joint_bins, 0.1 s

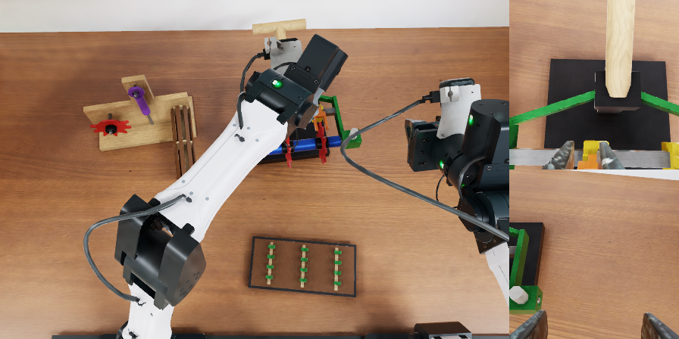R joints 2 65 61 -34 -2 -2, 348 -222 269, 80 8 -60, 10 -99 1, 46. L joints -37 117 113 -56 -25 -37, 445 5 207, 61 7 -79, 12 -99 0, 11. Camera 25 41 881, 37 2 -93, 0 -100 -2

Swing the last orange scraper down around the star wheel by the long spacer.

128 128 128 128 128 128 129 126 127 123 130 127 126 30
